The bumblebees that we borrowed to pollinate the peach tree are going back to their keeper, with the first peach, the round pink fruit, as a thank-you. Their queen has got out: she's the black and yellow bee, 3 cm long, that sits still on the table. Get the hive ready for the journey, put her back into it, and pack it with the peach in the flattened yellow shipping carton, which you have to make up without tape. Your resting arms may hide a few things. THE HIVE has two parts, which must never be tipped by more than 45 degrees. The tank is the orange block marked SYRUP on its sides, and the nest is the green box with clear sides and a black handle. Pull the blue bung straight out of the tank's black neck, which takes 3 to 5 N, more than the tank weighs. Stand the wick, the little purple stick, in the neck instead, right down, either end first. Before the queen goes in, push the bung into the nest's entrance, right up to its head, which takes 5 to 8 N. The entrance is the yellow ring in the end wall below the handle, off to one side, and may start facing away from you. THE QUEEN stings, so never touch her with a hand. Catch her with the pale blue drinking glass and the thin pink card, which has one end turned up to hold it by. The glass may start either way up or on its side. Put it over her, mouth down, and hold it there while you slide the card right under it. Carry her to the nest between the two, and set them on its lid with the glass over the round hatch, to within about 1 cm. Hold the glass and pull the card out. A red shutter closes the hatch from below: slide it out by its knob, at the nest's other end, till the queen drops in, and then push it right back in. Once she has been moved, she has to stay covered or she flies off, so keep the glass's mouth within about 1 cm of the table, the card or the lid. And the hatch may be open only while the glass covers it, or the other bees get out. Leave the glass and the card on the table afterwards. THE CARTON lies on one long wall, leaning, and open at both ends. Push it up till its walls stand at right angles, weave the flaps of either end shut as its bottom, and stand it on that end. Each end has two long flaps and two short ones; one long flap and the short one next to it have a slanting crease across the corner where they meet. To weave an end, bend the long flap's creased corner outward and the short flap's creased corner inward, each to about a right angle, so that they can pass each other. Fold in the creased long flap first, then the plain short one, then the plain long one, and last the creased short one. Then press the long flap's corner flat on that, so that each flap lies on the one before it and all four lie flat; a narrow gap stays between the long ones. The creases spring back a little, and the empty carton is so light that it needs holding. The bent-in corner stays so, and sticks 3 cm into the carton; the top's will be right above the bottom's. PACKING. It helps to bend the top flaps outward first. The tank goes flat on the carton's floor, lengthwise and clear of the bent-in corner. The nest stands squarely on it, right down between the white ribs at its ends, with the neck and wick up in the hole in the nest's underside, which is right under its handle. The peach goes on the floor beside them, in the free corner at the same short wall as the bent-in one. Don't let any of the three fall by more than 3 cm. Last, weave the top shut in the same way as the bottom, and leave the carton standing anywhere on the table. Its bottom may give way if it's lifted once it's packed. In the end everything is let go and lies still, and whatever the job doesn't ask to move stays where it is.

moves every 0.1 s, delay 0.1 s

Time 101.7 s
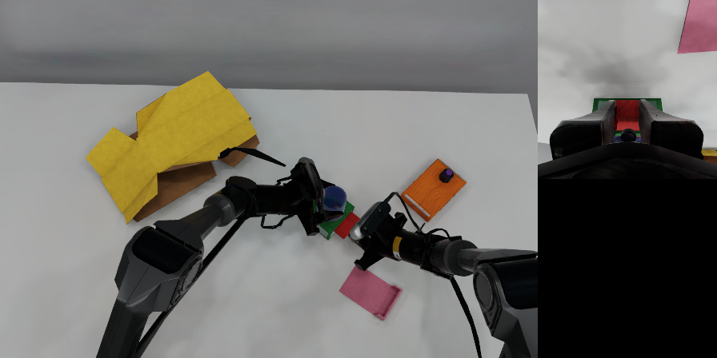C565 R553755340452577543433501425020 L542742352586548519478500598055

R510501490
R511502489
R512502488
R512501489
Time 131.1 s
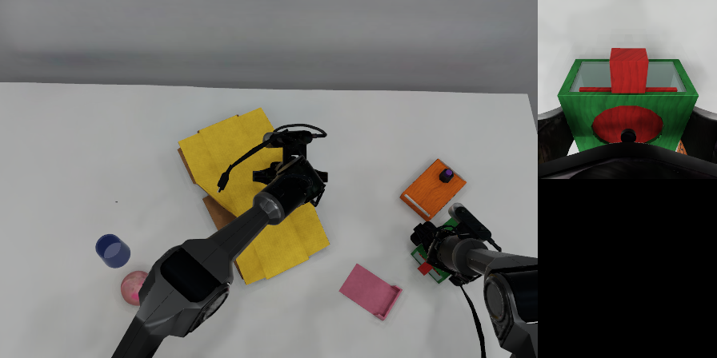C565 R599759330528593523436500577083 L515735365491588546400492497024

L487460466512509496500
L482474465514513492500
L482486467514516489500
L488494477510513491500
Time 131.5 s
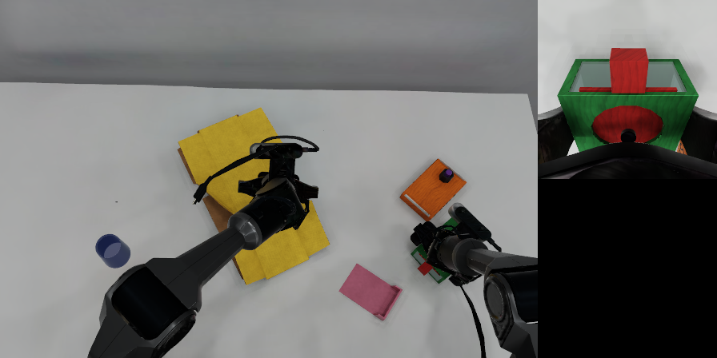C565 R599759330528593523436500577083 L509724354500583556400495507024

L487497477507512489500
L482498475506512486500
L485498480504509488500
L485498478501509486500
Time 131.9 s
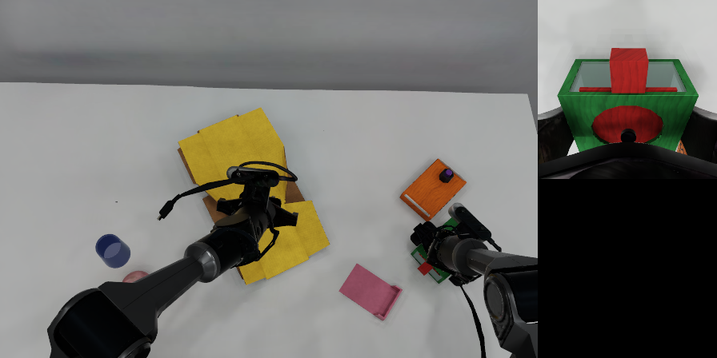C565 R599759330528593523436500577083 L503724344521576561403508524024

L483498474499510484500
L487498478498508486500
L486498478498507485500
L485498477498507483500
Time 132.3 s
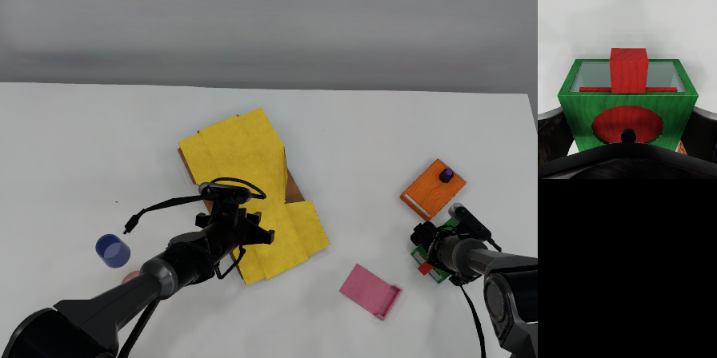C565 R599759330528593523436500577083 L498723337536573558407522531024

L483499471494507479500
L481499470491506477500
L484507471487504478500
L486515473484504481500
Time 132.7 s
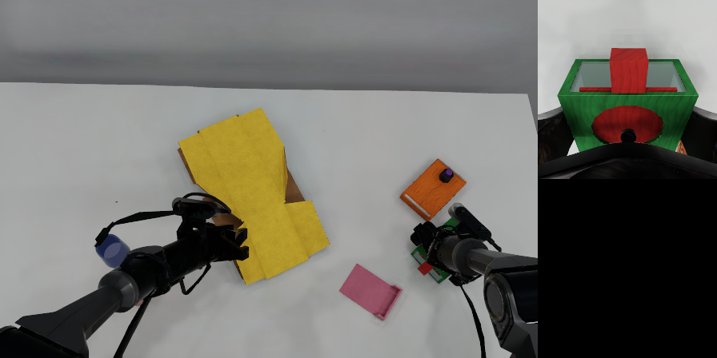C565 R599759330528593523436500577083 L492723328556567550417543535024

L490525480481502486500
L494532486481501490500
L496533490482499494500
L498523494488499496500
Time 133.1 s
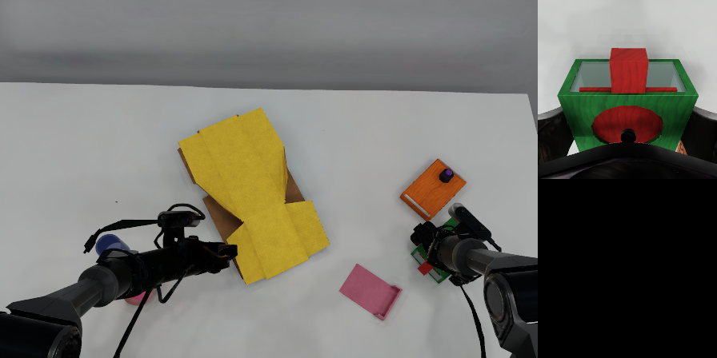C565 R599759330528593523436500577083 L488730322567565536426561527024

L498518497490499497500
L498516499491499497500
L498516499492499498500
L498515499493499498500
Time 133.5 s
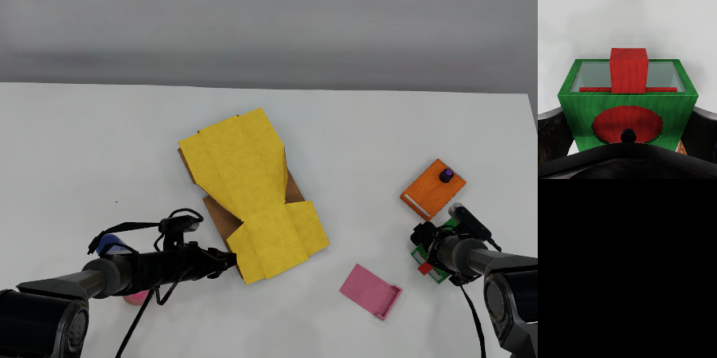C565 R599759330528593523436500577083 L488736319569567529427566519024

L499513500494499498500
L499512501494499498500
L499511501494499498500
L499511500494499498500
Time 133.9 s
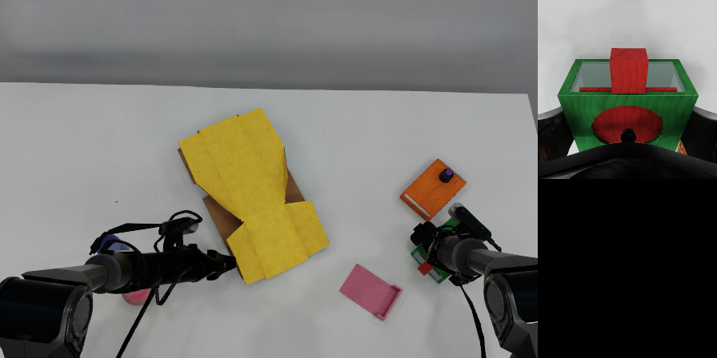C565 R599759330528593523436500577083 L487739319569567525428568516024

L499510500495499498500
L499507501496499499500
L499504502
L500503502
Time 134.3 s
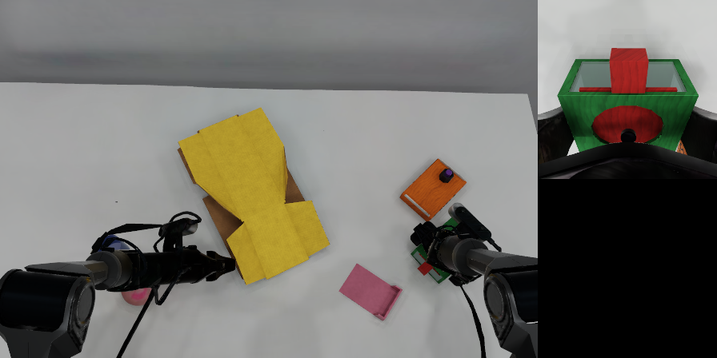C565 R599759330528593523436500577083 L487741318570568523429569513024

L500503502
L500503502
L500503502
L500502502
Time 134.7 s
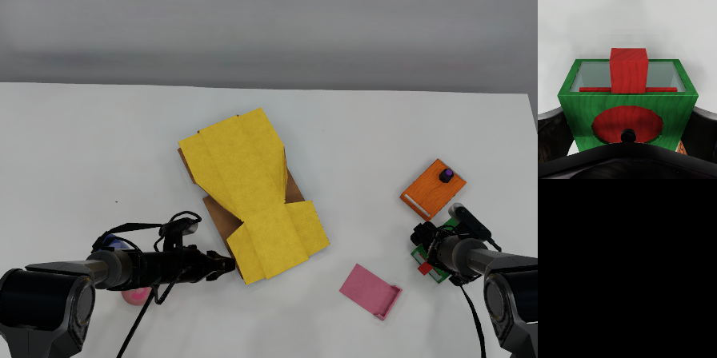C565 R599759330528593523436500577083 L487742318570568522429569513024

hold
hold
hold
hold
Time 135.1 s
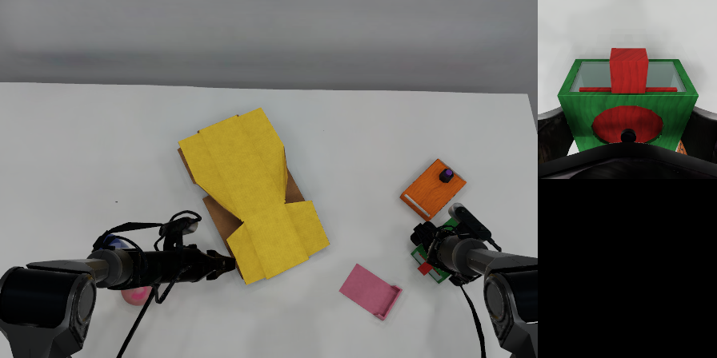C565 R599759330528593523436500577083 L487742319570568522429569512024

L505505503499499500500
L510510505498499500500
L514513507
L515514506
L513512504
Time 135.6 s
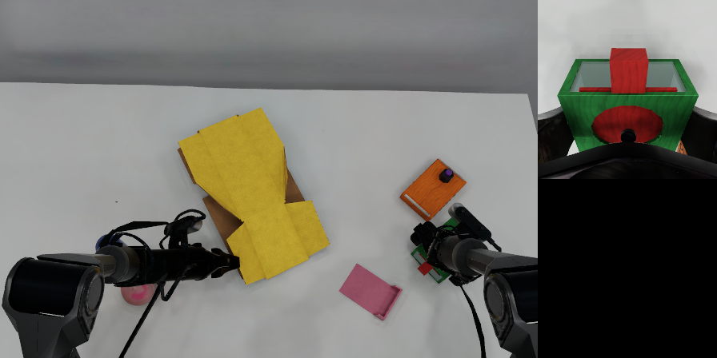C565 R599759330528593523436500577083 L490745320570568521430570509024

L510510504
L508509503
L507508503
L506508502
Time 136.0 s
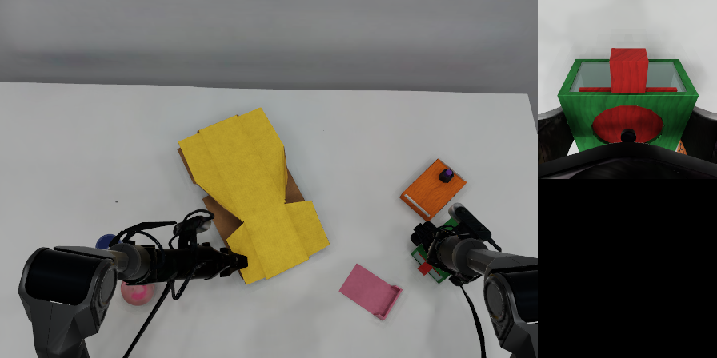C565 R599759330528593523436500577083 L493748321571567521430571509024

L506508502
L505508502
L505507502
L503505501
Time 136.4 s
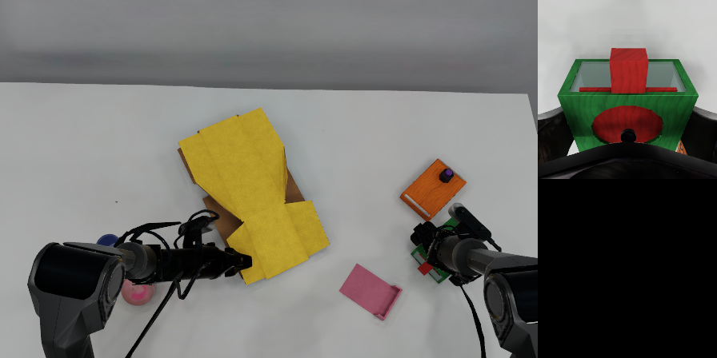C565 R599759330528593523436500577083 L495750322571567521430571509024

L501504500
L500503500
L500503500
L500503500501500503476
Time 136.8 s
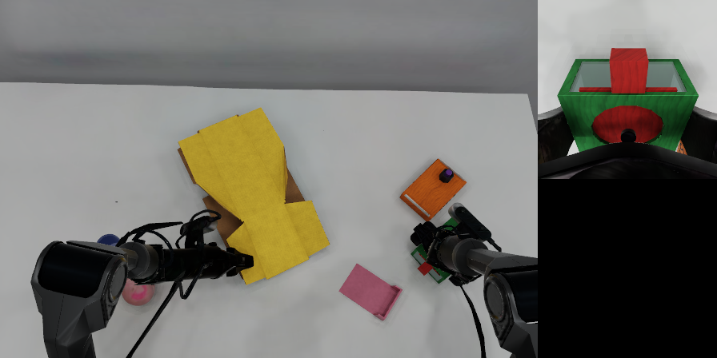C565 R599759330528593523436500577083 L496750322571567522430571509024

L500503500501500503476
L500502500501500502489
hold
hold
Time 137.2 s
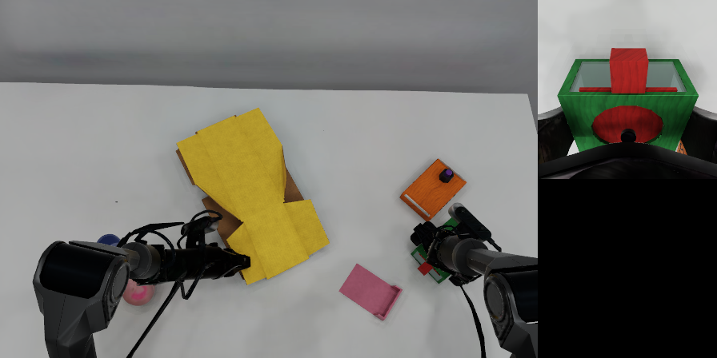C565 R599759330528593523436500577083 L496751322570568522429570509003

hold
hold
hold
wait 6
R500500500500500500517 L499497500
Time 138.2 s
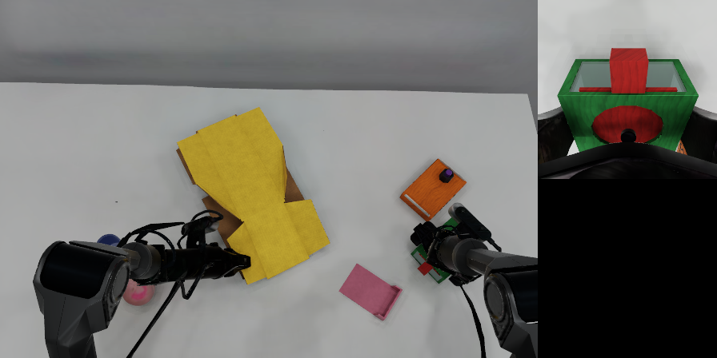C565 R599759330528593523436500577083 L496751322570568522429570510003

R500500500500500500517 L500493500
R500500500500500500514 L509492507
L518493514499501499499
R496486496 L528492522499502498499
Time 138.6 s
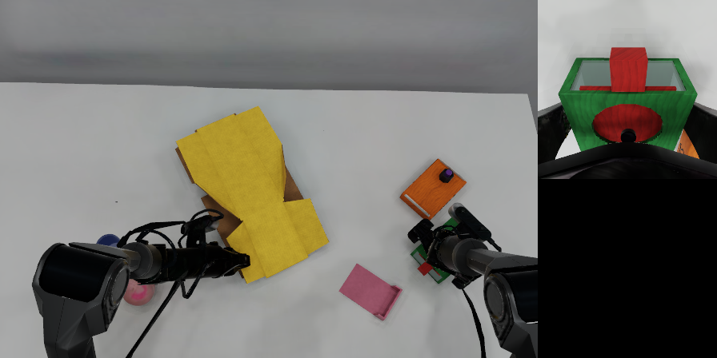C565 R599759330528593523436500577099 L496750323568570523427568509002

R491472493 L534493526500503497499
R492473492 L527495518499502497499
R489471494500499500500 L525496515499502497499
R488468496500497500500 L525496516498501497499
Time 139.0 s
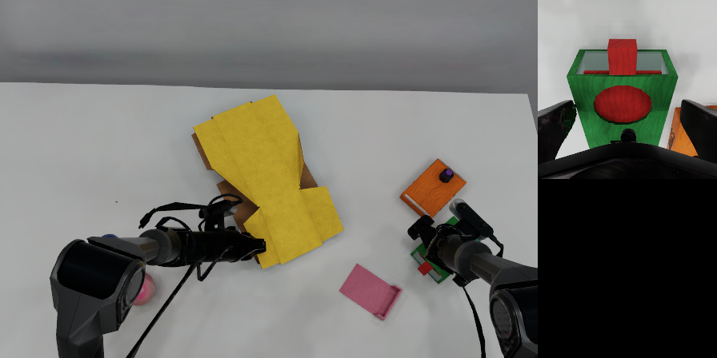C565 R597752329529593525436500577099 L504750330568570522427567511003

R488466499500496500500 L525495517499501497499
R485463505501494500500 L522496514499501497499
R482462510502492501500 L517496510499502497499
R480460512502491501500 L514497508499502497499
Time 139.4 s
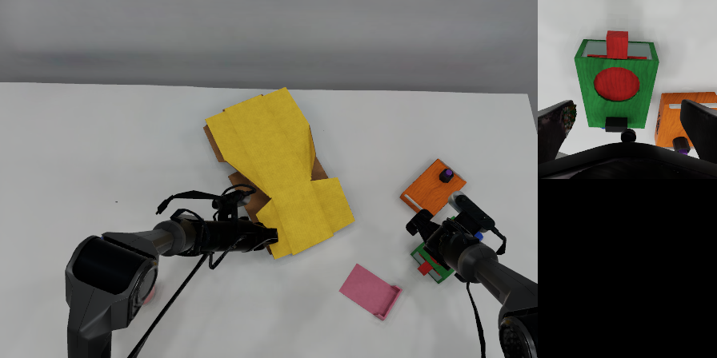C565 R594741330529592526432500573099 L511750336568570522427568511003

R485472508501494501500 L511497505499501498499
R481478512502492501495 L508499503
R475481516503489500495 L506502501
R471480521504486500500 L505504501499501498499
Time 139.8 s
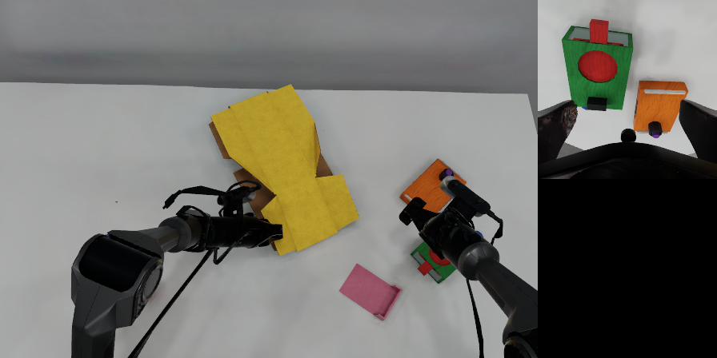C565 R588732334526592531426499567096 L513750337568570522427568512002

R466484524504484500494 L505502500499501498499
R464490526504483501494 L505501500
R467496523503485501500 L504501500
R466501524503485500494 L504501499
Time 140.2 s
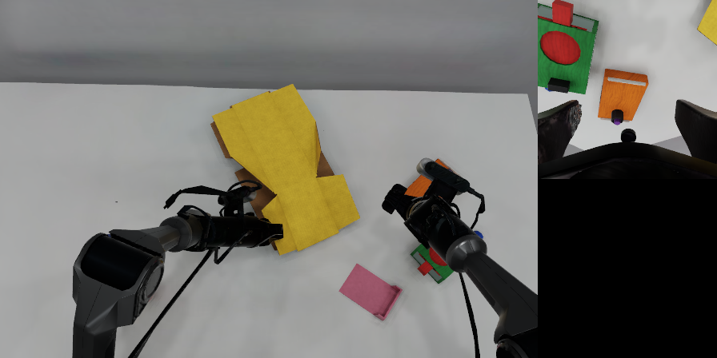C565 R578726342521590539415497553089 L513750338569569522428568512002

R464501526504484500494 L504501499
R465501526505484501500 L504501499
R464500527505482501494 L503501499
R462499529505482501494 L503501498
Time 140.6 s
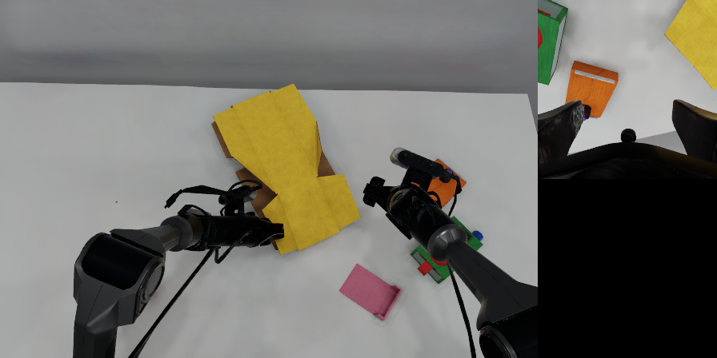C565 R567727350515588545407498536081 L513750338569569521428569512003

R465499527505483501500 L502500498
R463499527505483502493 L501500498
R461500528505482502494
R463499526505484502500
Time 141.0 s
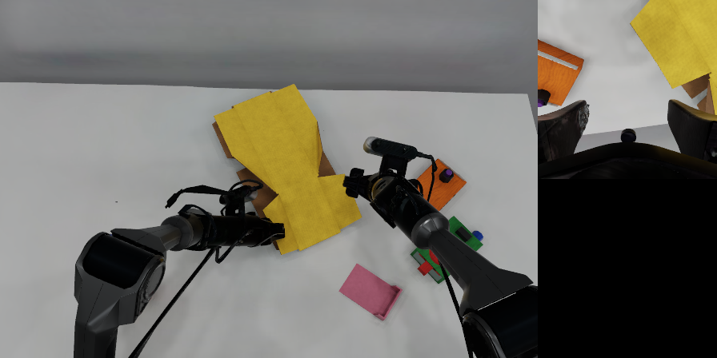C565 R557727358507587550402497519072 L514751338570569521429569512002

R462499527505483502494
R461498528506483502494
R463498526505484502500
R462498526506483502493
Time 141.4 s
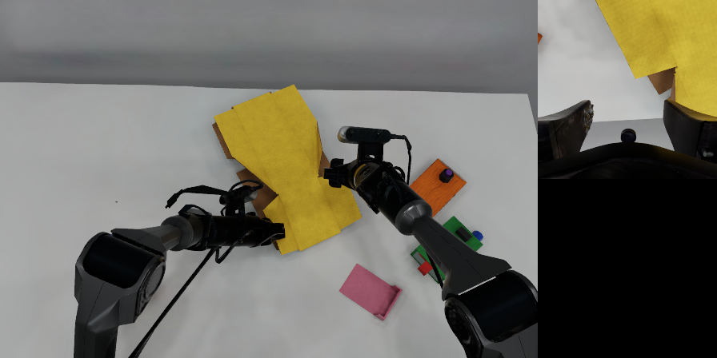C565 R548727365499585553400497503066 L514751338570569521429569511003

R461497528506482501493
R464497526506484502500
R463497527506483502494
R461497528506483502494
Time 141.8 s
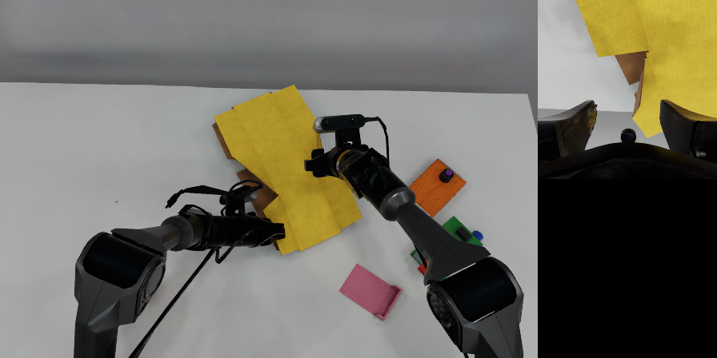C565 R536728374489583555401498483057 L514751338570569521429569511002

R464496526506484502500
R464502524505484501500
R465508523504484500500
R467512523504485500500
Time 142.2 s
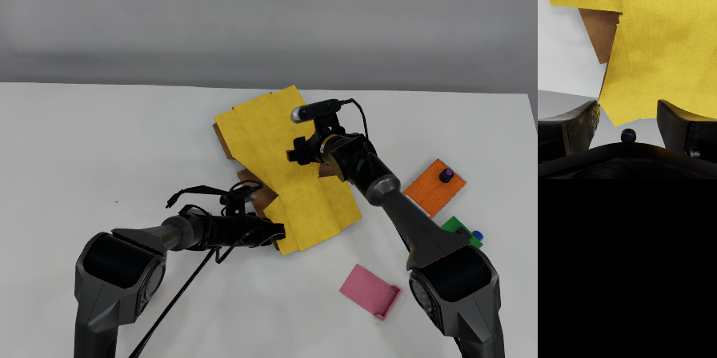C565 R526728382479580556406499467054 L514751338570569521429569511002

R477509514503490501500
R483511511502492501500
R485511510502494502500
R485511511503494501500
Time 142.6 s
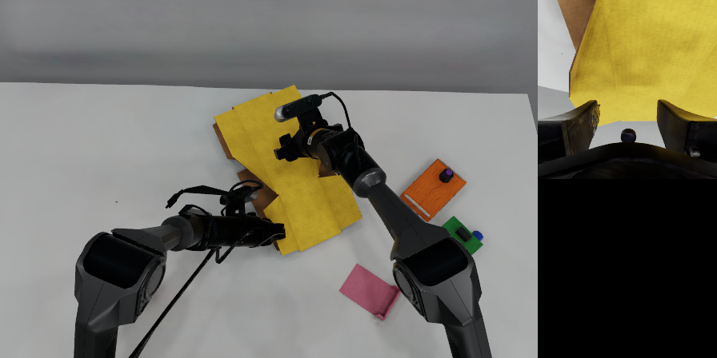C565 R519733386473579555410500456054 L514751338570569521429569511002

R488511509502495501500
R489508508502496502500
R490505506502497502500
R491503506502497502500
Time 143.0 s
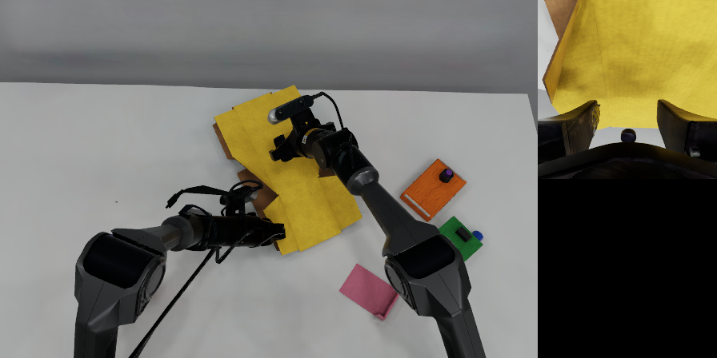C565 R516738389470579554413501451054 L514751338570569521429569511002

R492503506502497502500
R492503506502497502500
R492504506502498502500
R494502505
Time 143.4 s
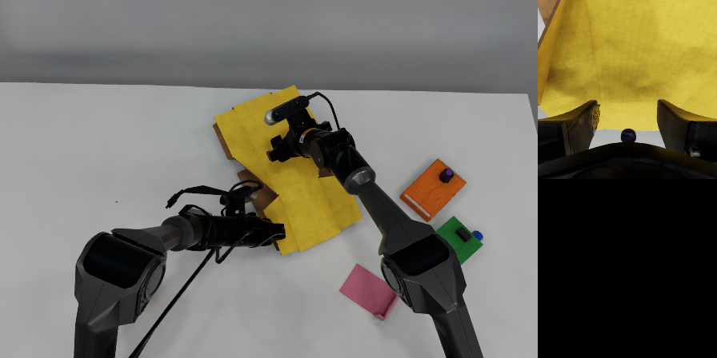C565 R514740390469578554414501448054 L514751338570568521429569511002

R496499503
R496497502
R496496502
R497496502
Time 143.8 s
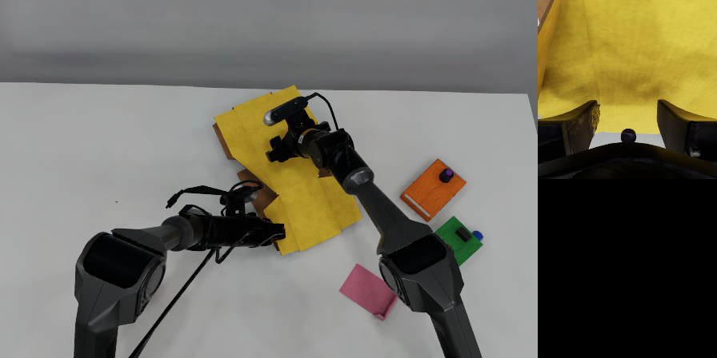C565 R514741390468578554415501448054 L514751338570568521429569511002

R497496503
R497496503
R498496503
R499498502
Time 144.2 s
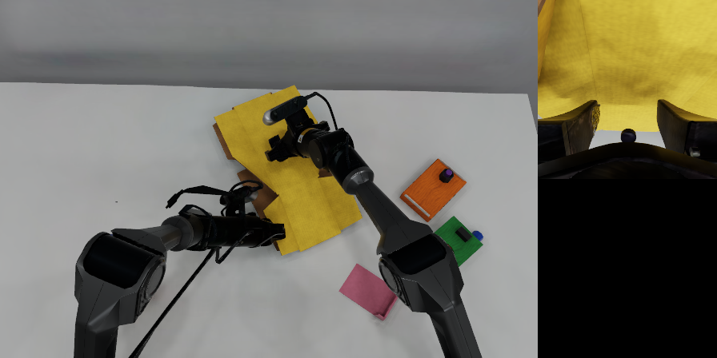C565 R513740390467578554415500448054 L514751338570568521429569511002

hold
hold
hold
hold
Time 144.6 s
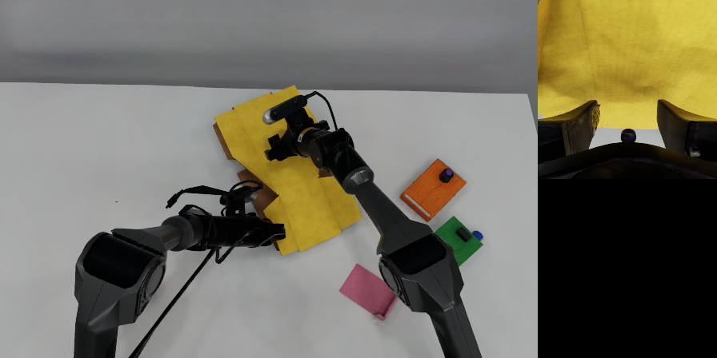C565 R513740391467577554415500448054 L514751337570568521429569511002

hold
hold
R499508500
R498516501
R498518501
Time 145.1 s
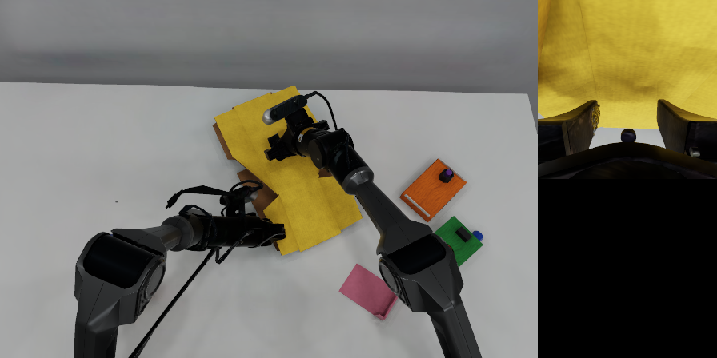C565 R513741391467577555415500448054 L514751337570568521429569511002

R498516500
R500502496 L501499498505500502499
R503492492 L502497496511500505499
R506488488 L503496493516500508499
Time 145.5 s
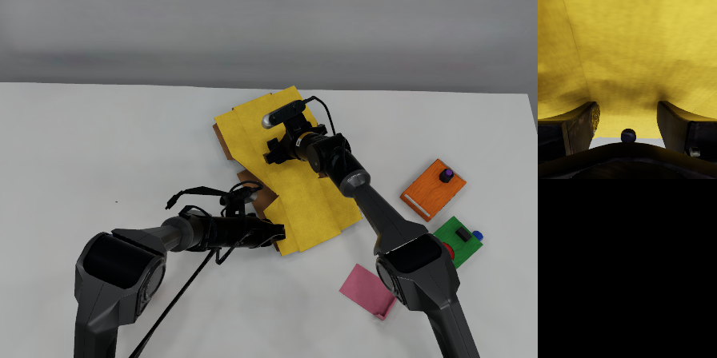C565 R512744390467577555415500448054 L514750337569568523428569513002

R509485486498500499500 L504495494519501510499
R509485485497500498500 L504496494520501511499
R510486484496500497500 L503496494520501511499
R511488482495500497500 L503497493520500511499
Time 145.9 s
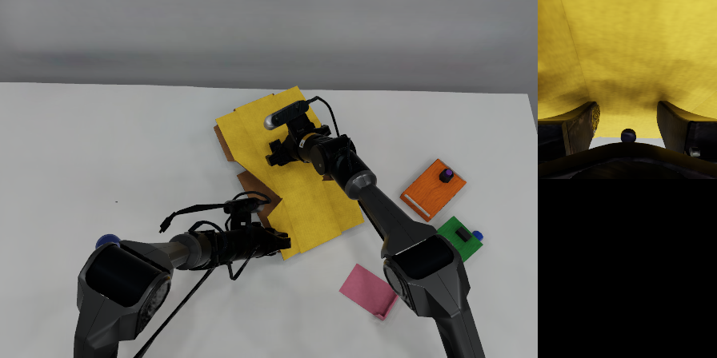C565 R514738387467577555415500447054 L516749334563569536423558525002

R512490480494500497500 L503498493519500511499
R513491478494500496500 L503499493519500511499
R513492478493500496500 L502500493518500511499
R514494477493500496500 L502501492518500511499
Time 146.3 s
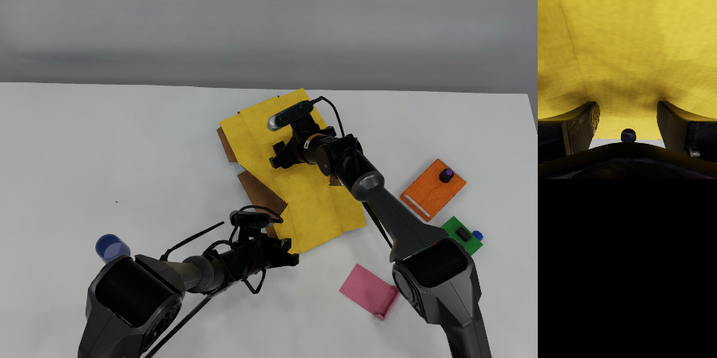C565 R516733383467579553415500447054 L517748331557566548418546534002

R515496476493500496500 L502502492518500511499
R515497475493501495500 L502502492518500511499
R515499475493501495500 L502503492519500511499
R516501474493501495500 L502504493518499511499
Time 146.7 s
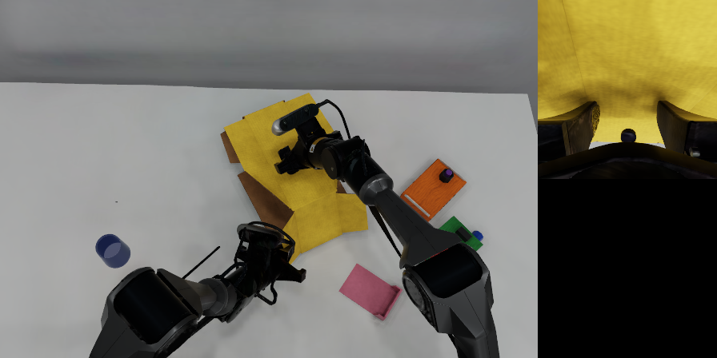C565 R519730377469581549415500447054 L518747328551561560414530542002

R516502474493500495500 L502505492518499511499
R516504473493500496500 L502506493518499511499
R515505474493500496500 L501506493517499511499
R512507479494500496500 L499506496513499509499
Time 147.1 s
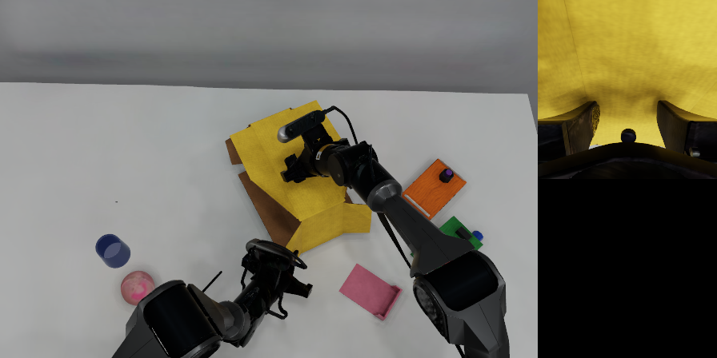C565 R522728371471584547415500447054 L520747326546553572412513547002

R511508482494500496500 L498506497510499508499
R510508483494500496500 L498506498509499507499
R510509482494500496500 L498506498509499507499
R510509483495500496500 L498506498508499506499
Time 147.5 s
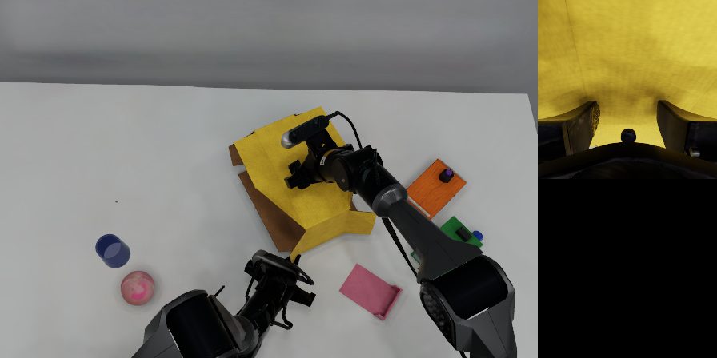C565 R524727367472585545415500447054 L521748324543546577412502548002

R509509485495500496500 L498506499506499505499
R507512488495500497500 L497505501503499504499
R506515490496500497500 L497505502501498503499
R506515491496500497500 L497505502501498503499
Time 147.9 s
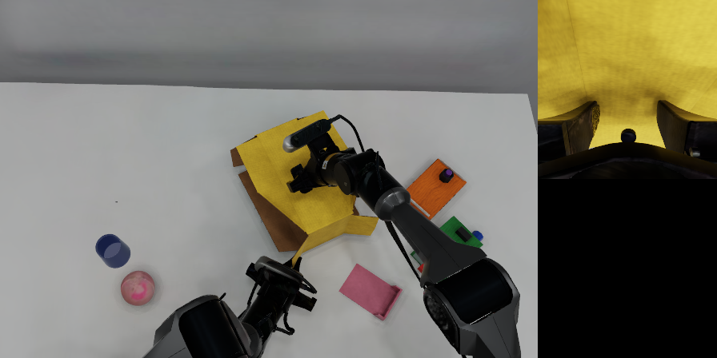C565 R525727365473586544415500447054 L521748323542543580413497548002

R506515491496500497500 L496505502501499503499
R506515491496500497500 L496505502
R506515492496500497500 L496504502
R506515492495500497500 L497504502
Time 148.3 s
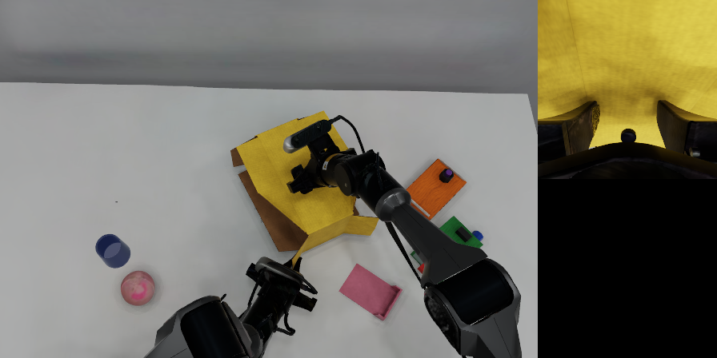C565 R525727365473585544415500447054 L521748323542542580412496548002

R506515492495500497500 L497504502
R505514492495500497500 L498504501
R505513492496500497500 L498503500
R505513493496500498500 L498503500
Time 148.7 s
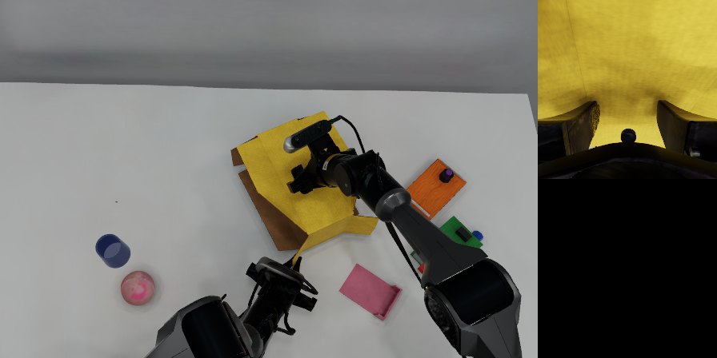C565 R525727365473585545415500448054 L521748323542542581413494548002

R504512494496500498500 L499503500
R504512494496500498500 L499503500
R504512494496500498500 L499503500
R504511494497500498500 L499503500
R504511494497500498500 L499503500
R504512494496500498500 L499502500
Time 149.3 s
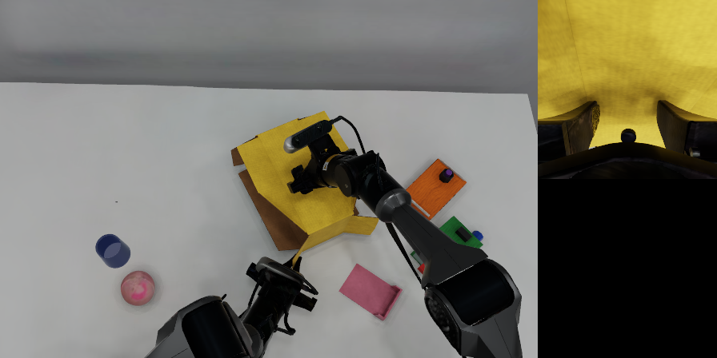C565 R525727365473585545415500448054 L521748323542542581413494548002

R504512494496500498500 L499502500
R504512494496499498500 L499502500
R503511495496500498500 L499502500
R503511495496500498500 L499502500
R504511494496500498500
R504511494496500498500 L499501500499499500519
R503511495496499498500 L499501500499499500519
R503511494496500498500 L500499500499499498513
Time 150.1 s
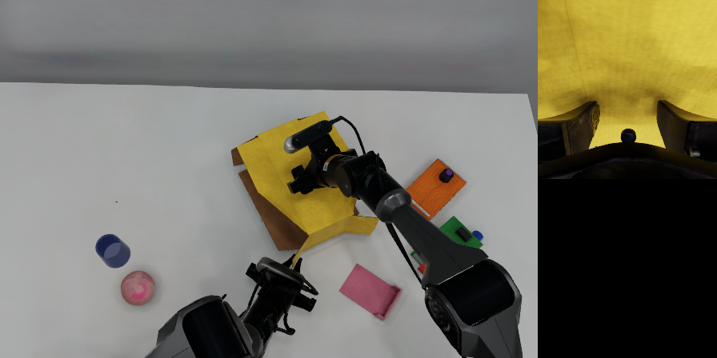C565 R525727365473585545415500448054 L520751323540545580413491549013

R504511494496500498500 L505487502503499494500
R503511495496500498500 L506484503503499493500
R503511495497500498500 L506485503503500494500
R503510495497500498500 L505488502503500496500
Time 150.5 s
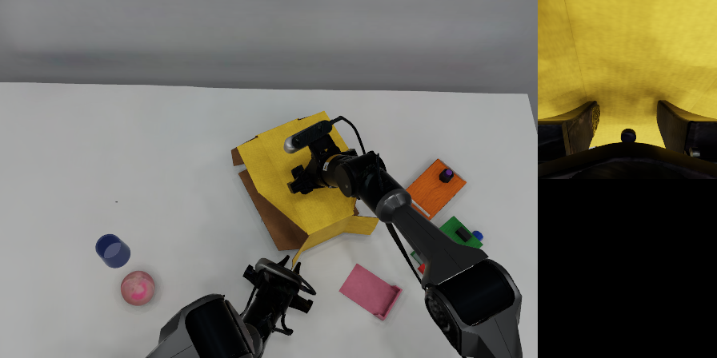C565 R525727365473585545415500448054 L519752323539546580412492548020

R503510495497500498500 L504491501502500497500
R503510495497499498500 L502496500
R503509495497499498500 L495492487
R503509495497500498500 L489487475
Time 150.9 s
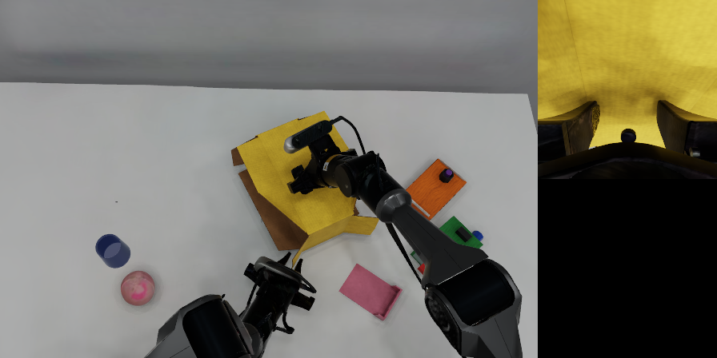C565 R525727365473585545415500448054 L520750323540544581412494547020

R503509495497500498500 L490490478
R503510495497500498500 L486485479499502500500
R503510495497499498500 L481478479499504500500
R503509495497499498500 L481469491498509500494
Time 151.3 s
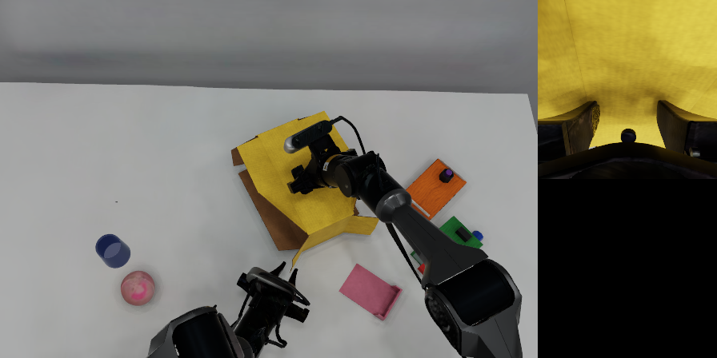C565 R525727365473585545415500448054 L516744317541543580412495548020

R503509495497500498500 L485466504498513500494
R503509495497500498500 L488463520497518500490
R503509495497500498500 L487464526496521502493
R503509495497499498500 L489471524496520504500
